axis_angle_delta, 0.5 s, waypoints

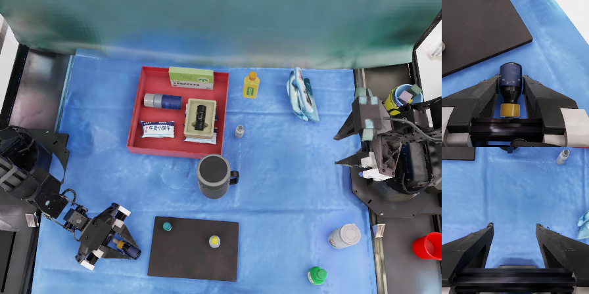R -5 -269 244, 0 57 -82, 100 1 1, 46. L -198 184 19, -38 -70 -61, -88 47 0, 24. Camera -272 -29 942, 35 0 -94, 3 -100 1

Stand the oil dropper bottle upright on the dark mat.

right position: 0.0 0.0 0.0; rotation: -0.93 0.34 0.15 0.1; gripper: 4.6
left position: 0.2 0.1 2.3; rotation: 0.69 0.43 0.58 5.6; gripper: 0.0
